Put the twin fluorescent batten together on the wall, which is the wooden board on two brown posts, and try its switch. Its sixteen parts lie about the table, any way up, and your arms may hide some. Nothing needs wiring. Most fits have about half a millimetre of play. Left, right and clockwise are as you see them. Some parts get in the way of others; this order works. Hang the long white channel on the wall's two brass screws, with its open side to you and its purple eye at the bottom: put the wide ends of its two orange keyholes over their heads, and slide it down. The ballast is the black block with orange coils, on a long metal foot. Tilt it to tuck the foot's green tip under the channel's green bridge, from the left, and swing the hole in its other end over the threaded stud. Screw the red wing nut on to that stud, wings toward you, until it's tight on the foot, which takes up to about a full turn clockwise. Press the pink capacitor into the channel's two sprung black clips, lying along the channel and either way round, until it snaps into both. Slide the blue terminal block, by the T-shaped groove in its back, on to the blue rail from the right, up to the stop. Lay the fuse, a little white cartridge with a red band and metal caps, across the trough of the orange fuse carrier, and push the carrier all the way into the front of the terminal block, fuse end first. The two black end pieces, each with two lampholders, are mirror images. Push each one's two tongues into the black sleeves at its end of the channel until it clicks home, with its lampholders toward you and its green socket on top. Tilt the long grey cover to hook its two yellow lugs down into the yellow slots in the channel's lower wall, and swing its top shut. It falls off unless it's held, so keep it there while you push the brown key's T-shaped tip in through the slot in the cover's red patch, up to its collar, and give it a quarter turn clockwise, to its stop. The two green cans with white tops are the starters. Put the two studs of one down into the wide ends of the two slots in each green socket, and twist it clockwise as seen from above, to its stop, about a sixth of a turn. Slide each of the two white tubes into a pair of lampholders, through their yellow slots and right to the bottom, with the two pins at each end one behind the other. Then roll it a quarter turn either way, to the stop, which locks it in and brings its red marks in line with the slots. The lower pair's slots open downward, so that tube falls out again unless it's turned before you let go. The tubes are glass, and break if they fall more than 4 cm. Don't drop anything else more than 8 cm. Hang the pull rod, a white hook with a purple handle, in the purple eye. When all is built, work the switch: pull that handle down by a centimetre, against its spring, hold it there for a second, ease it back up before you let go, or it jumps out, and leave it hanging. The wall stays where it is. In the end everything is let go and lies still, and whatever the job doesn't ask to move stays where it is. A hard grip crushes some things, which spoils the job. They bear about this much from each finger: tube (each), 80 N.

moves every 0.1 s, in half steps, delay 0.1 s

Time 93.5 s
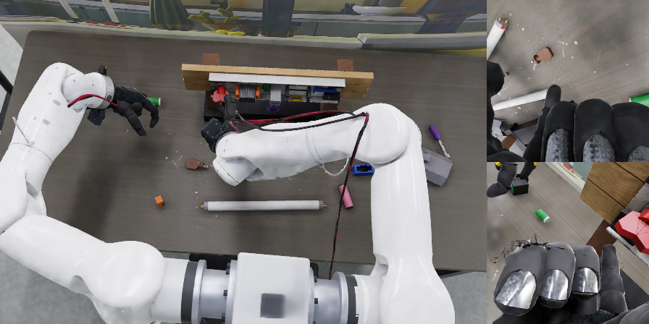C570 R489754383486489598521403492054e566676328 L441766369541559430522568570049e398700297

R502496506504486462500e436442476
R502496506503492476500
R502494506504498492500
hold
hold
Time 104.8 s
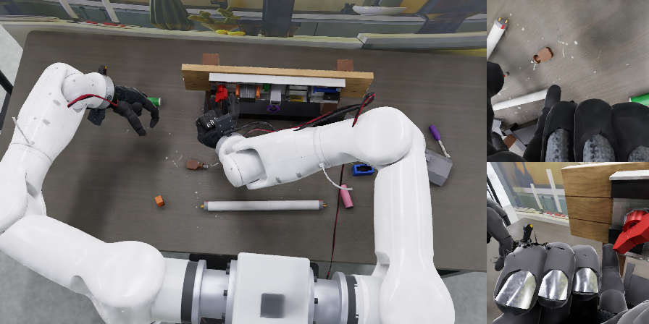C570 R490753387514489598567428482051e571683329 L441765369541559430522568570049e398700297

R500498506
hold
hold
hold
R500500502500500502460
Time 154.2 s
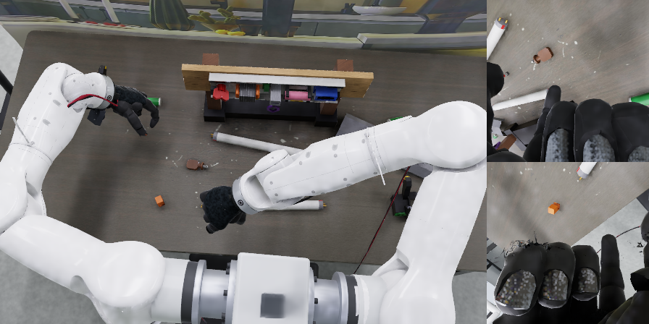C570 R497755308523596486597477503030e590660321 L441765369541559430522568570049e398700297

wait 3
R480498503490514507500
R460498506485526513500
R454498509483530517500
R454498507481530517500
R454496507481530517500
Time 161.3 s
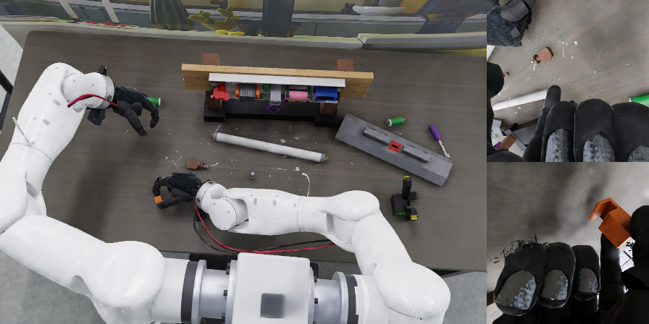C570 R447800332415528456533465412018e569741305 L441765369541559430522568570050e398700297

R500468502
R500486502
hold
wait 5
R532474494509496489490
R563450488521490477490
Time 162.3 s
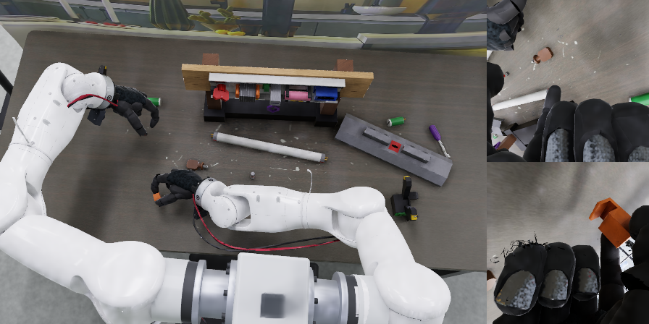C570 R450794332416532457532466412018e574737308 L441765369541559430522568570050e398700297

R572456494525486474490
R566478500525484474490
R568498506524484472490
R569502510524486472490
R569504512524486472490e535456518
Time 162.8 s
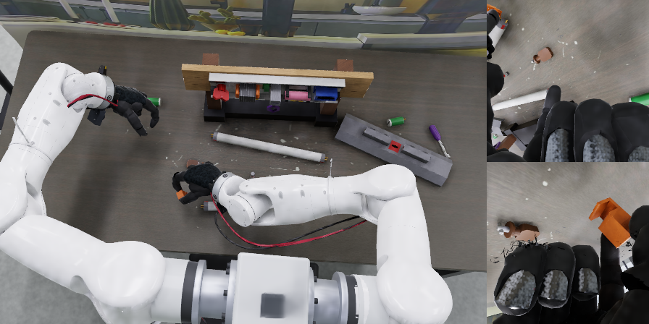C570 R468789333432560458536477410018e586724316 L441765369541559430522568570050e398700297

R569506512524486472490e531456516
R569506512522488473490
R569504510524486472490
R569504510524486472490
R569506510524486472490
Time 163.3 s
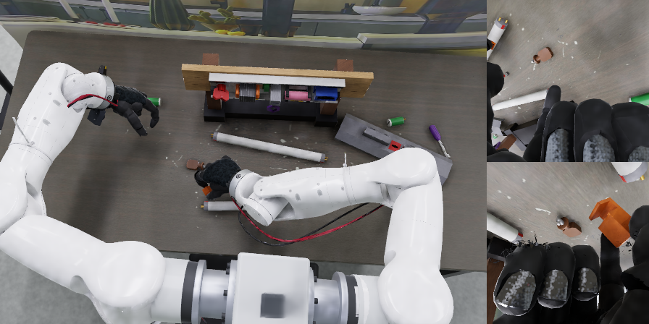C570 R483790336452581465541486410018e592713321 L441765369541559430522568570050e398700297

R571508512524486470490
R571508512522486471490
R571506512522486473490e512458505
R571506512524486472490e510464503
R571508510522488471490
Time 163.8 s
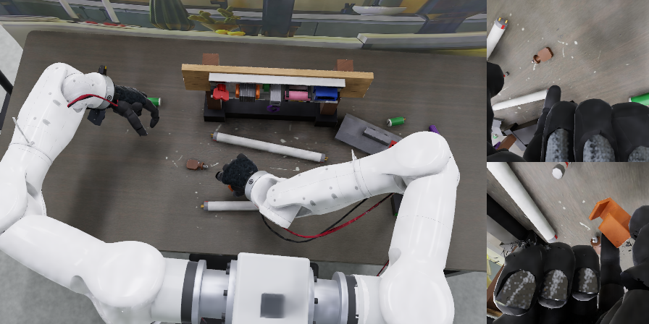C570 R501792339478596481550494413018e594700324 L441765369541559430522568570050e398700297

R569508510522488471490
R569506510524486472490
R571508510524486472490e494468504
R571512512522486471490e494478502
R563516510520488473490
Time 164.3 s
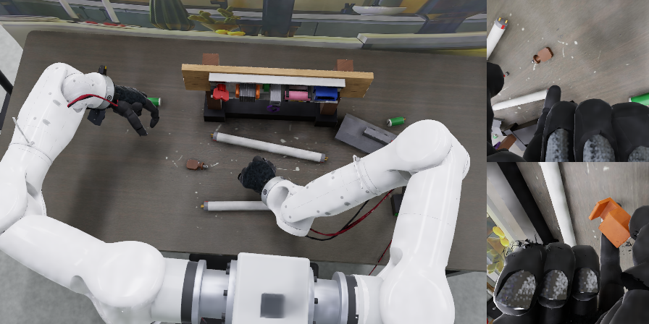C570 R518793343503600501558499419018e593691326 L441765369541559430522568570050e398700297

R541510508513492483490
R526518506509494487490e500510500
R523524513509496489490e508524498
R523530509506498492490
R516522507504496494490
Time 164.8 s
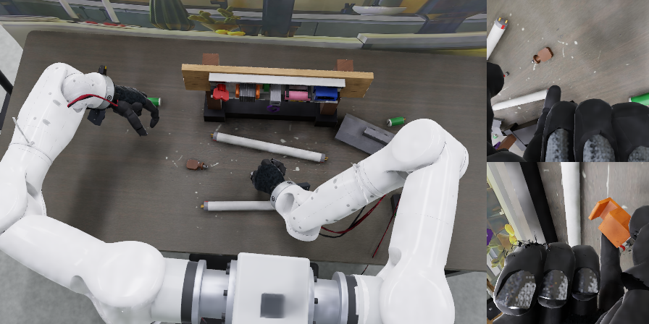C570 R527797346516598513563500422018e592691326 L441765369541559430522568570050e398700297

R512518507504496494490
R508516506504496494490e516524493
R508514504504498494490e523530491
R510516503
R506514504502498498490
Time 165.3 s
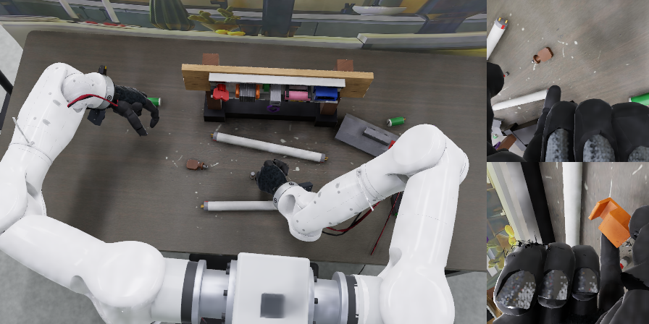C570 R530801348521596517564499423018e594695325 L441765369541559430522568570050e398700297

R506510506
R504508502e516516493
R502504498e516516493
R502504498
hold
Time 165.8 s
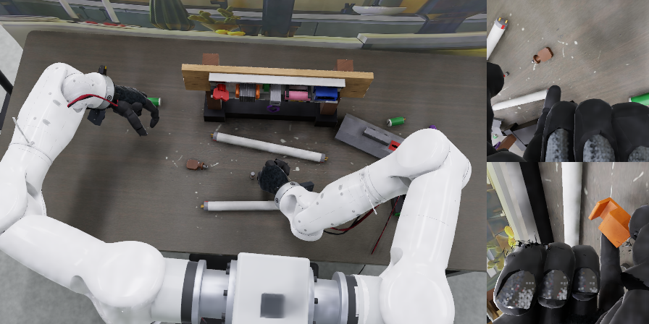C570 R531802349522596518565500424018e596698324 L441765369541559430522568570050e398700297

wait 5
R500510500500498498490
R500520500
R500522498
R500514498e519528487
R500510498e525530482
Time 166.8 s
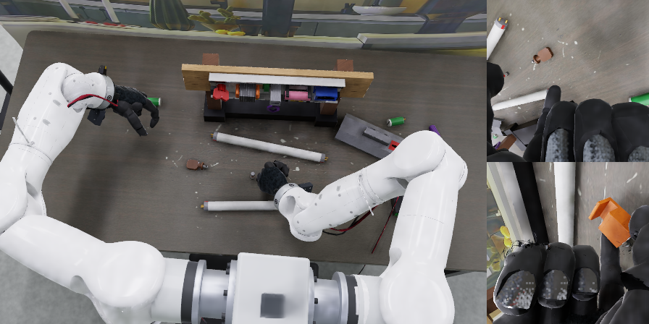C570 R530805348522596519567499426018e596701323 L441765369541559430522568570050e398700297

R504514500
R500516500
R500516500500498498490
R498512500e513522487
R500506500e517518487
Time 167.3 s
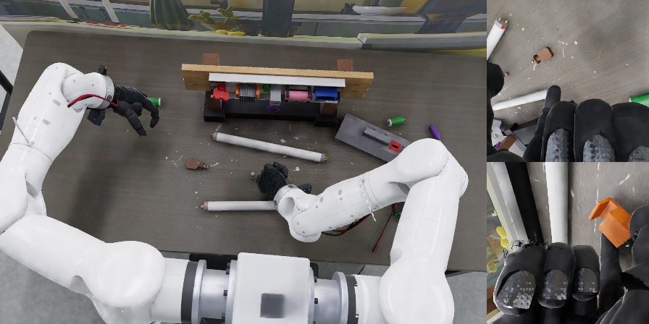C570 R531808349523596519567499426018e598705321 L441765369541559430522568570050e398700297

R504502500
hold
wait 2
R502504500
R500506500
R500508500
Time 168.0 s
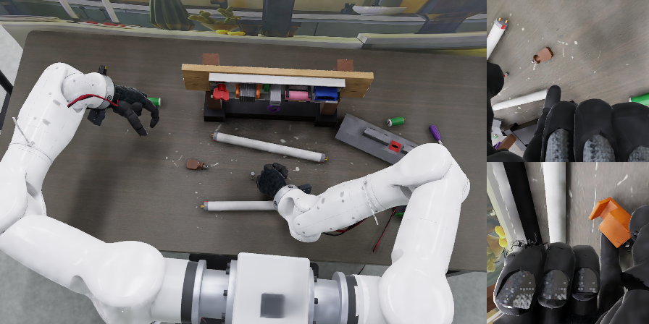C570 R531809349523596518566498425018e600707320 L441765369541559430522568570050e398700297

R500508500e511518489
R498504500e511516489
hold
R500500500
hold
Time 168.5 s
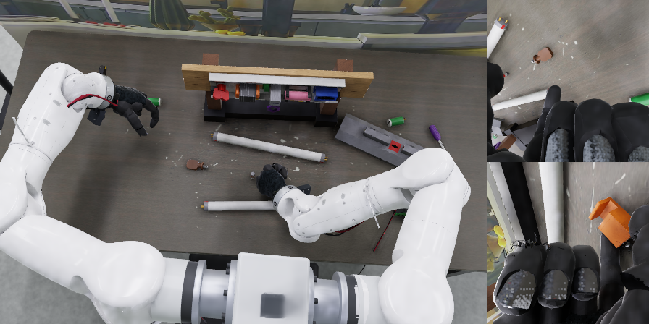C570 R531810349523596519567499425018e601710318 L441765369541559430522568570050e398700297

hold
hold
R500500500500500500514
R500500500500500500513
R500500500500500500511
hold
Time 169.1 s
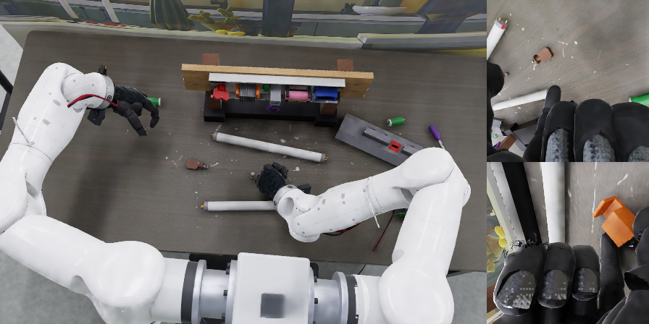C570 R531810349523596519566499425023e601709318 L441765369541559430522568570050e398700297

hold
hold
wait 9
R499474486 L526510494506506496470
R498446474500498502500 L551522489511512489470
R496430472 L565528480513516487488
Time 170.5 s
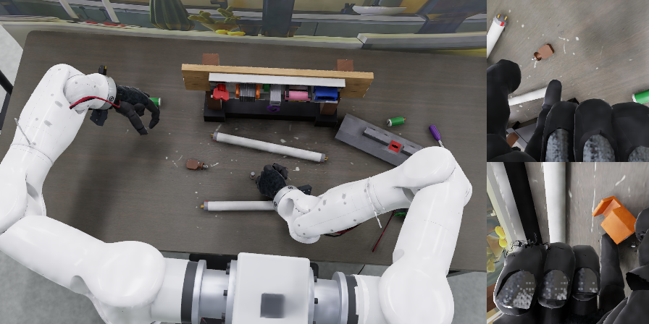C570 R531805346523596518567499426025e604707318 L446767369541560432527563572019e398700296

R499452482e527484490 L541522484508510492500
R502462494499498512500e548492473 L543520485507510490500
R510464499497496522500 L555526487511512487500
R514458503500494526500 L569532480511514487500
R514460505502496526500 L569532478511514487500
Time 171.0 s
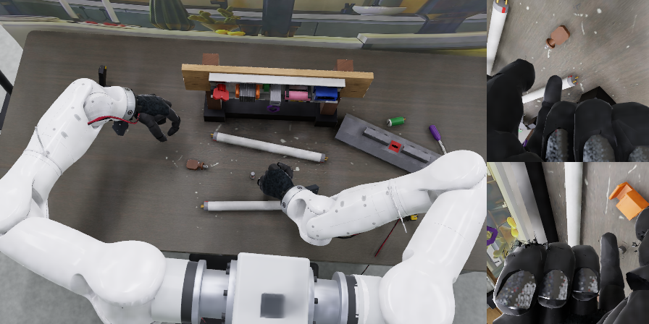C570 R532794344509598519569507428025e614702312 L459773366541563434541552575019e399703296

R514462505500496526500 L569530478513516485500
R512464505500494526500 L569530478513516485500
R515462509502494526500 L569530478511514485500
R514464507499496524500 L569530480511514485500
R514462507499496524500 L569530480513516485500
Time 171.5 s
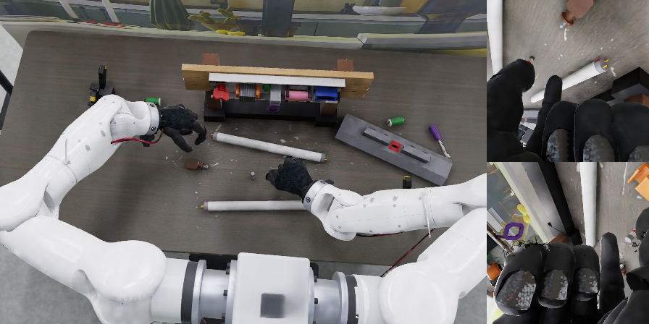C570 R535785345486597518569522432025e627699300 L476780362541566437556536575019e401709297

R513460509502494526500e537498448 L569530478513516485500
R515462509502494526500e533500450 L569530478511514485500e522544505
R517466509499496524500 L569530480511514485500e526546506
R515466509499496524500 L569528482513514485500
R515466509500496526500 L567528484513514485500
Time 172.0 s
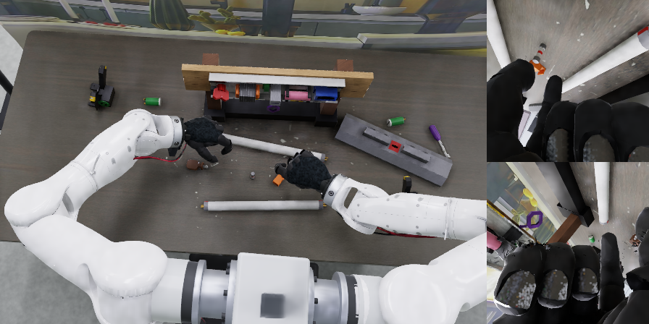C570 R537777346465592516567537435025e634697291 L492786358541569440568521570019e406717299

R514470507499496524500 L561528484511512487500
R512482505501498514500 L539520488506508492500
R506494504 L531516490504506494500
L530514492506506494500
L533514490506506494500
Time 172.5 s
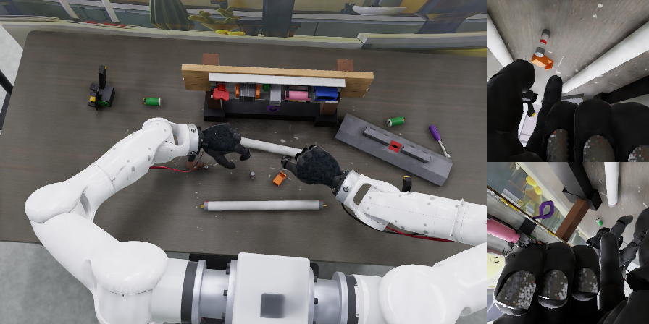C570 R539772347453587515563545437025e636697286 L504791356542570442575509565019e412724302

L525514490506506494500
L520512493504504496500
L516510495502502496500
L516508495502502496500
L514508495502504498500
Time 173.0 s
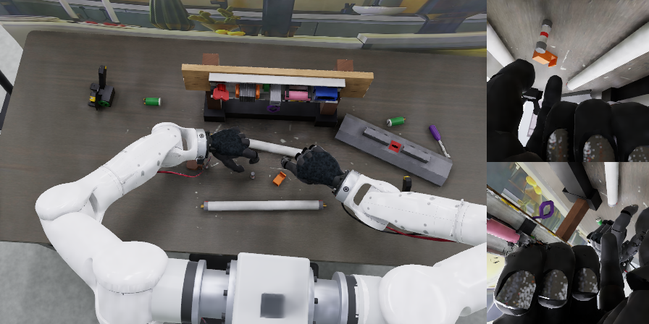C570 R539772347452587515563545437025e636697286 L510793354543571444578502563019e415727303

L514508495502504498500
L514506495502502498500
L508504496
L504504496
L502502498
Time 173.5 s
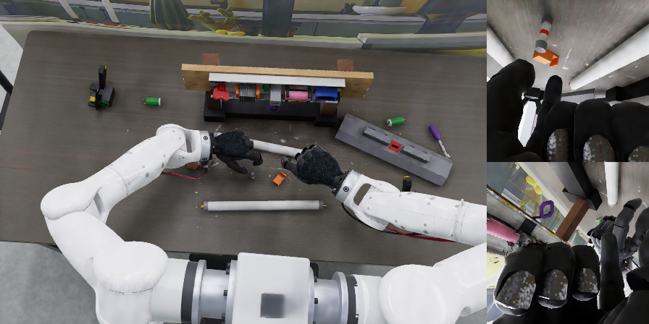C570 R539772347452587515563545437025e636697286 L512794354543571444579501561019e417729303

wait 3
L504516494500502500500
L507532490
L509538487
L507532490500502498500
L506524494
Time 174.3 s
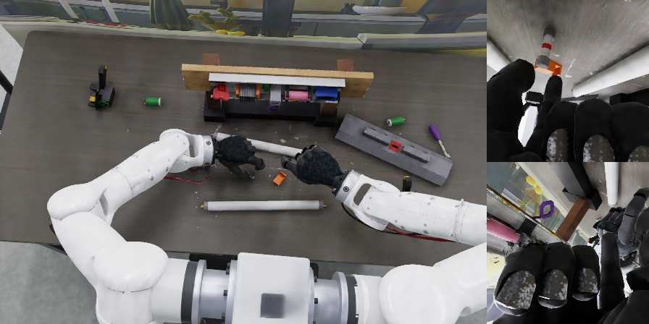C570 R539772347452587515563545437025e636697286 L514800352543571444580499560019e420731303

L502514496
L502512496
L502514496
L504516494
L502514496
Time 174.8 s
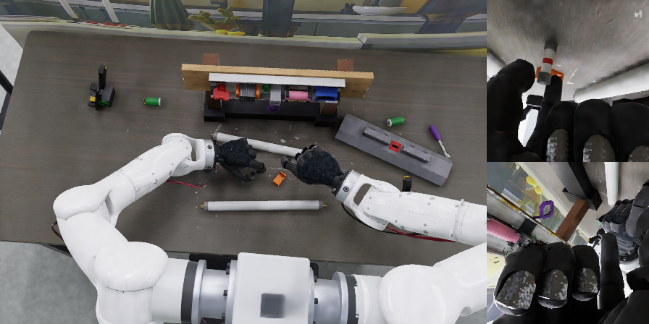C570 R539772347452587515563545437025e636697286 L514804351543571444580499560019e421733303

L504514496
L502512498
L502506498
hold
hold
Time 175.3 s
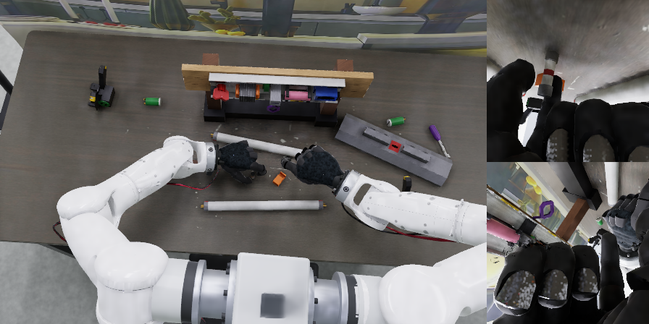C570 R539772347452587515563545437025e636697286 L515806350543571443580499560019e423734303

hold
L500500500500500500480
L500500500500500500480
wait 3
L500484500
L500466500
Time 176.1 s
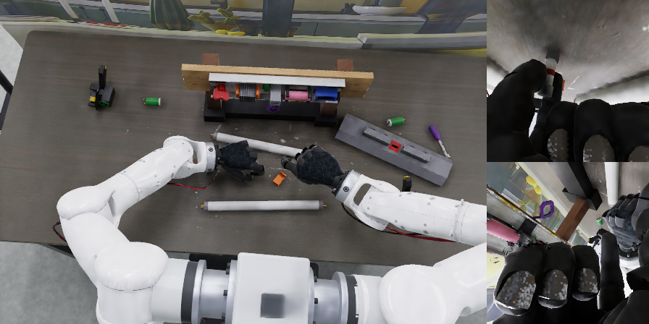C570 R539772347452587515563545437025e636697286 L515806350543571443580500560006e422734303

L498454502
L498450506
L500468506
L500486506
L498496502
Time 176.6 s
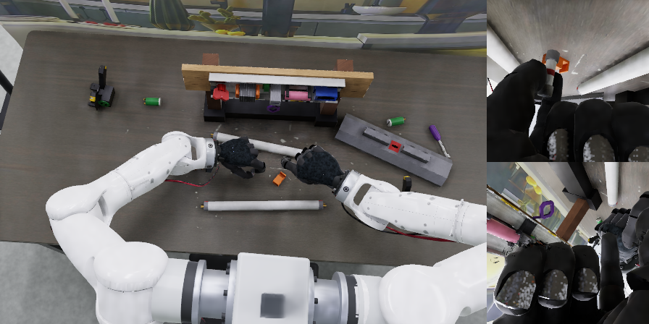C570 R539772347452587515563545437025e636697286 L515798349543570443580499560006e418731303

L498498502
L498498504
hold
hold
hold
